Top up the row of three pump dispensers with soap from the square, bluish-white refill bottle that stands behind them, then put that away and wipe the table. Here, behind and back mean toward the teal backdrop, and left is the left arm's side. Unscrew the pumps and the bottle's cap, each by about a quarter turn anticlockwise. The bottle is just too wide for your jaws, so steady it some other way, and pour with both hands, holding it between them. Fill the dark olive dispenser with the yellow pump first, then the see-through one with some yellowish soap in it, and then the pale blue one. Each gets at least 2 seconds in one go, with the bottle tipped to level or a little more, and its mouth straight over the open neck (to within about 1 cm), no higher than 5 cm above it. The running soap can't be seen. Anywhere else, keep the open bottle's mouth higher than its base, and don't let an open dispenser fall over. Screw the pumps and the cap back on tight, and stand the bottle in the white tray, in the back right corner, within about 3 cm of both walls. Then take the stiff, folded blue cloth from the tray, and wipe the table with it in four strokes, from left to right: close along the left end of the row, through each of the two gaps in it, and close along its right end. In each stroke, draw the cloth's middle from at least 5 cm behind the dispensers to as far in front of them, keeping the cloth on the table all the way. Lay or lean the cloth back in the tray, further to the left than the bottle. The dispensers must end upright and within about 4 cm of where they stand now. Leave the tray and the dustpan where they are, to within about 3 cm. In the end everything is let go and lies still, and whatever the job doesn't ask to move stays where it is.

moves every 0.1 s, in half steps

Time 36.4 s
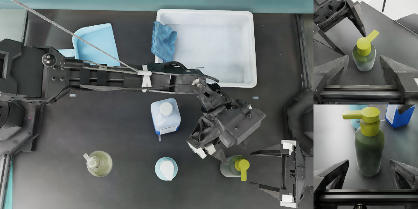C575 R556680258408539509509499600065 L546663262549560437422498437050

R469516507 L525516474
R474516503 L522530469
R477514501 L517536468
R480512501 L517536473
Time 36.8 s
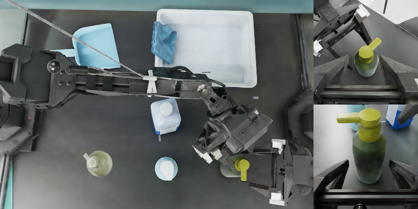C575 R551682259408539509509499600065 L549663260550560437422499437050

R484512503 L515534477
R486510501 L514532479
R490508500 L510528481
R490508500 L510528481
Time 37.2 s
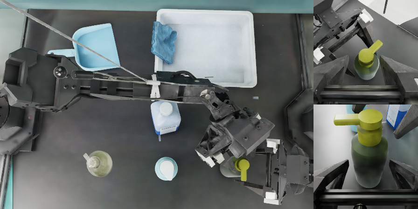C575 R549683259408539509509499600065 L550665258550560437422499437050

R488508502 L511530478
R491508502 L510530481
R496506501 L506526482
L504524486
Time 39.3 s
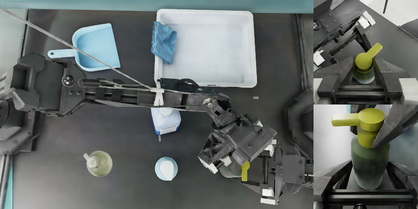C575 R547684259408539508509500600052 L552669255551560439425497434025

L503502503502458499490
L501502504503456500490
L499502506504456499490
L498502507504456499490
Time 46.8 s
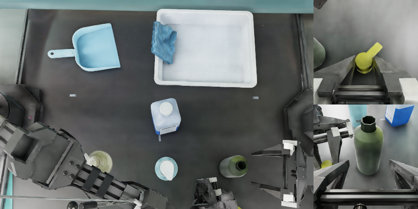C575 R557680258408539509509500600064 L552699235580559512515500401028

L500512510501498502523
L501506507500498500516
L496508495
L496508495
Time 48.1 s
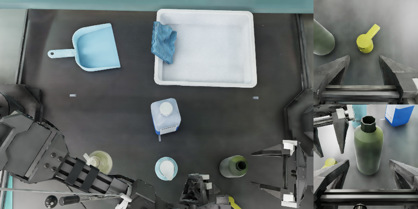C575 R557680258408539509509500600064 L540695236571571506497511401047

R508496472497510500500 L482408481500534510500
R516492443493520498500 L488412492498528507500
R519486422489524499500 L489420496498524504500
R494488423493524498500 L486420496497524503500
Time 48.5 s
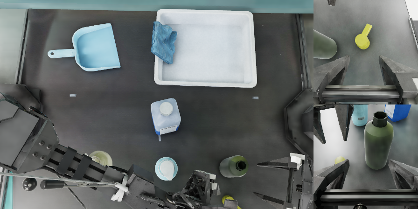C575 R560679250410541518520501598064 L537687235564577495478512403047

R467488428499524498500 L485418494496526501500
R448486434499524498500 L485416497496528501500
R459488456497520500500 L489428496496518498500
R449488469497518500500 L489430499495518497500
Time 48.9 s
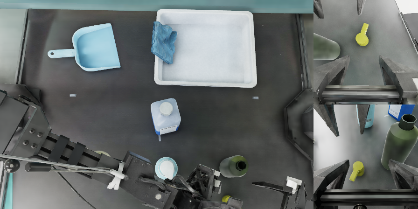C575 R554678240414542529532500595064 L535681236559579486463511408047

R433488472498518501500 L482426497496522498500
R418486472498522501500 L478420502496526498500
R437486479498516501500 L484430503495518497500
R436488491497514503500 L483432504493518495505
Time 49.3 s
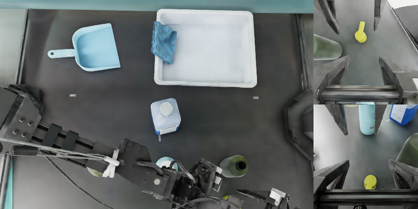C575 R543678237418542538541497591064 L532675238555581478451510414048

R426488498497516503500 L477430506493524495505
R413486504498520504500 L474422509495526497500
R433486503498514504500 L479432506493518498500
R436488513498514504500 L475438507492518496500
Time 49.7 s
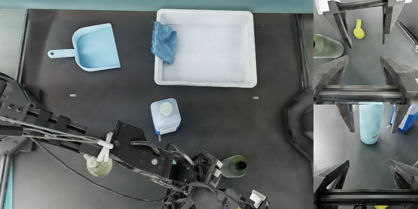C575 R532679238422542547550496587064 L528669241550581470439508421052

R428488520497514505500 L466438509492524496500
R417490531497518505500 L465432513492526496500
R435486525497514505500 L475440510493518495500
R443490531497514505500 L470446511492518496500
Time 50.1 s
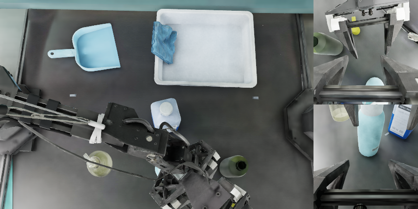C575 R522680243427541554558495582064 L523663244544581461429505430052

R441494538495516507500 L460448512493524498500
R434496552496518508500 L456446518493526498500
R446492541496514508500 L469452515492518496500
R467486519495506507500 L460458520492524499500
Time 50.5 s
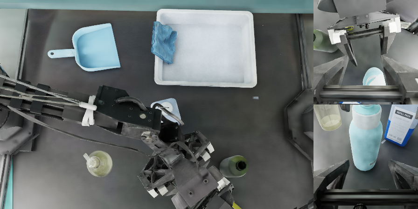C575 R514682252431540561565495576064 L517659248537581454419503441052

R483482498495502507500 L443462528490534500500
R488482492495500507500 L454464522492526499500
R490480490495500507500 L459474526492524499506
R490480490495500507500 L461486522493526501506
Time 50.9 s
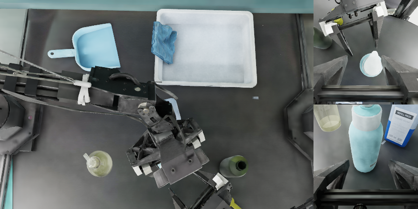C575 R513682252432540561565496576064 L509658255526580446410499456056

R491478492495500507500 L460490520493528501500
R492482494497500505500 L476484512494516499500
R495486497 L487492506496514498500
R496488498 L491496502496514495500
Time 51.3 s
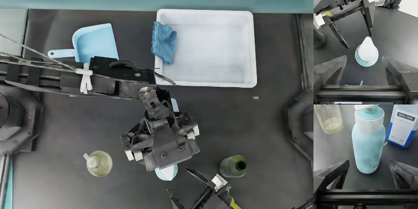C575 R512681251431539561565497576064 L505659259519579442406497466057

R499490498 L493502501496516495500
R499492498 L495508504496512498500
R500494500 L496512501496510501500
R498496501 L494512499497510503500
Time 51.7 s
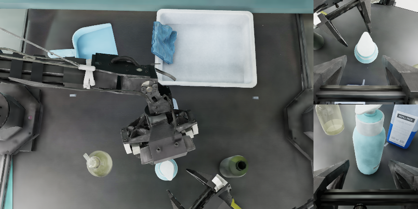C575 R512680251431539560565499576064 L504660260516579440404498472057

L497512500496510501500
L497512500497510500500
L499506498497508500500
L499502493
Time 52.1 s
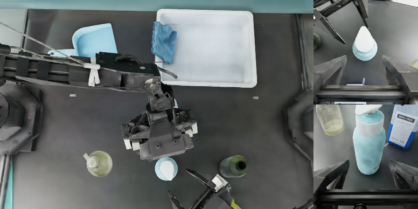C575 R512680251431539560565499576064 L503663262512579439403497477057

L501498492
L502494490
L502494490
L502496490
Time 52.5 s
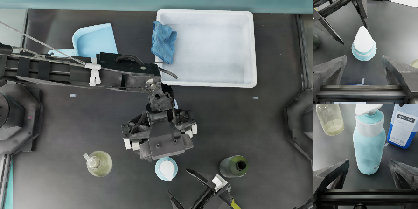C575 R512680251431539560565499576064 L503663262512578439403497477057

L502496493
L502494496
L502498496
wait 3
R489506512 L505508483
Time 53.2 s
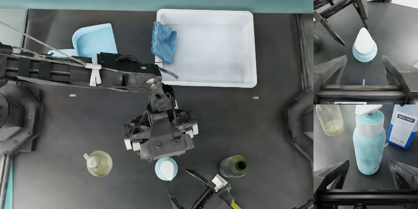C575 R512680251430539560565499576064 L504662261512578438403497477057

R479512522 L506516472
R477516526 L506520472
R479518525 L505520478
R482522520 L503520485
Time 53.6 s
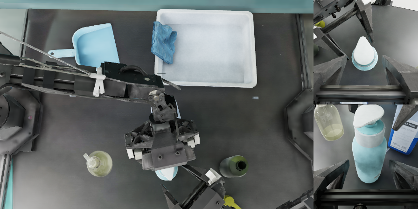C575 R508680254430539560565500576064 L505665256512578438402498479057

R485524517 L503520487
R487522513 L500518490
R490522513 L498518488
R492522509 L496516493
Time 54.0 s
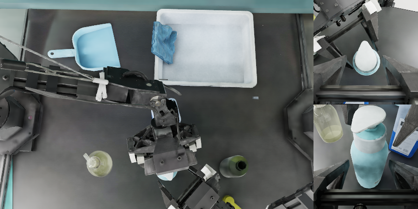C575 R506681257430539560565500576064 L506667255513578438402499478057

R490520510 L495518494
R490522510 L495520494
R494520508 L495516494
R497518505 L493512495
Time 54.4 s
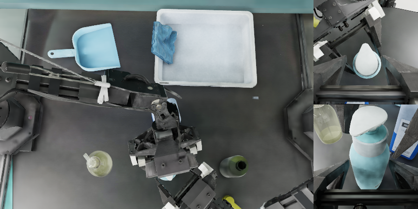C575 R505682258430539560565500576064 L507668253513578438402499478057

R500516503 L492510499
R500516503 L493510501
R500514503 L493510501
R500516503500500497475 L494506502500498503467
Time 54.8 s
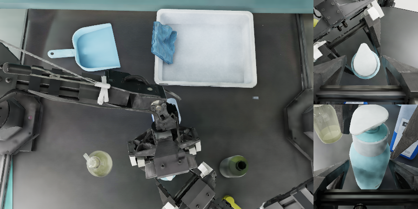C575 R505683258430539560565500576059 L506669253512578438403498478051

R500512503500500497475 L496506501501498502467
R500508503500500497486 L498502501500498500480
R500506503502500499487 L500500503500500500487
R500508503500500497487 L498500501500500500488
R500506503500500497487 L501500502500500500488
R500506503
R500508503
R501506502
R501506502
R500506503
R500508503
R500506503
R500506503
R501506504
R501506504 L501502502500484500490
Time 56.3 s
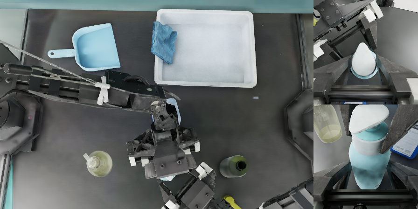C575 R505683258430539560565499576052 L506670253512578438403497477037

R501506504 L503502500500466500490
R501506502 L504500502502454499490
R501506504 L504500505500452500490
R501506504 L503502503500452500490
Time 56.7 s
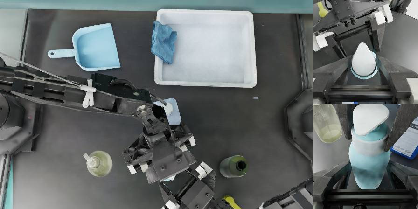C575 R505683258430539560565499576052 L506670253527578443411497454037

R503506503 L503502503502452499490
R503506503 L503500503502454499490
R501506504 L503500503502454499490
R500506503 L503500503502456499490
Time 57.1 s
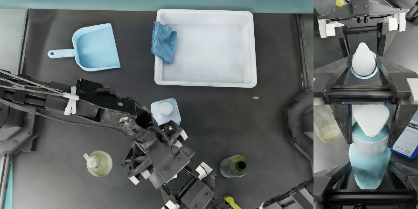C575 R505683258430539560565499576052 L507670254542578453429496430037

R501506504 L503500503503456497490
R501506502 L501500502503456497490
R501506504 L501502504503458497490
R501506504 L501500504503458497490
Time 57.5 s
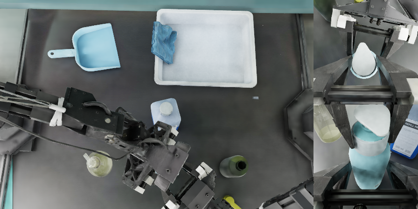C575 R505683258430539560565499576052 L507670254553578468452496412037

R500506503 L498502501503458497490
R501506504 L500500503506460498490
R501506504 L498500501506462498490
R501506502 L500500503506462498490
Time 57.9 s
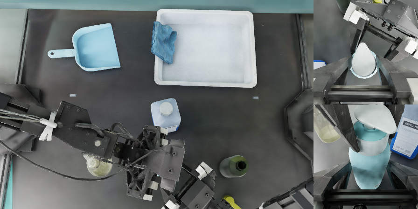C575 R504683258430539560565499576052 L508670255560579484480496402037

R501506502 L500498503506462498490
R501506502 L501496502506462498490
R504508502 L502496499507462499490
R504506502 L502494499507460499490
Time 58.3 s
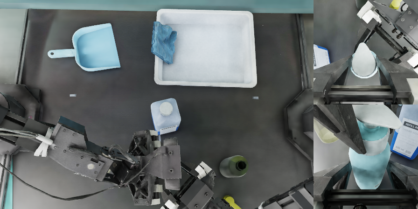C575 R504683258430539560565499576052 L507669256561579502508497400037

R503506500 L503492500506460498490
R503506500 L503480497506476498490
R503506500 L503464497503492497490
R503506500 L503454495
